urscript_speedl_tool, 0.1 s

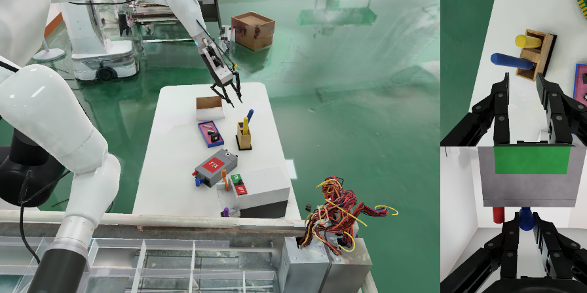R -271 509 62, -2 7 -100, 100 -1 -2, 16. L 58 682 1083, 45 88 -13, -86 40 -32, 31. Camera 876, -1 64 77, 100 1 0

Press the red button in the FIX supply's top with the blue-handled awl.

speedl(in_tool([-0.003, 0.006, 0.024, -0.07, -0.14, -0.03]), a=5) # right
rq_move(255) # right
speedl(in_tool([0.000, 0.000, 0.000, 0.00, 0.00, 0.00]), a=5) # left
rq_move(174) # left
